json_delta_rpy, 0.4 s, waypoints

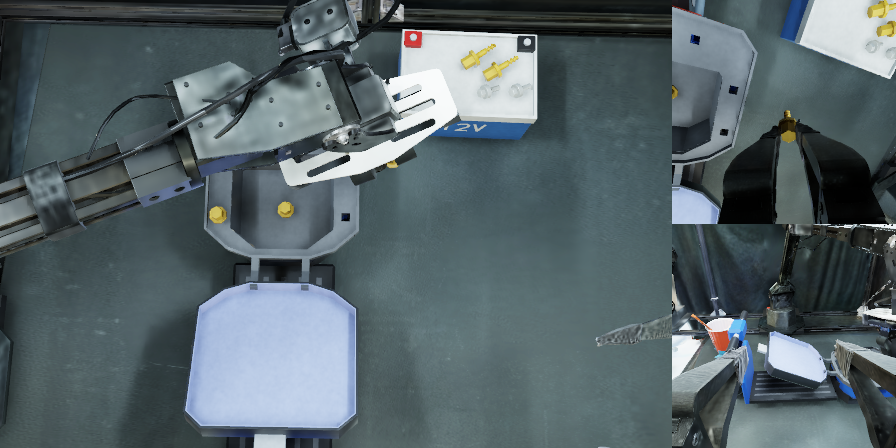R -1 -170 308, 1 100 4, 100 -1 1, 69. L 213 -24 156, 14 -23 -96, 35 -90 26, 11. Camera 9 18 883, 19 1 -98, 2 -100 -1

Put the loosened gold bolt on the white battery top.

{"right": {"position": {"x": 0.0, "y": 0.0, "z": 0.1}, "rotation": {"roll": 0.1, "pitch": 0.0, "yaw": 0.0}}, "left": {"position": {"x": 71.5, "y": -31.9, "z": -7.2}, "rotation": {"roll": 10.7, "pitch": -24.0, "yaw": -51.6}, "grip": 0.00}}
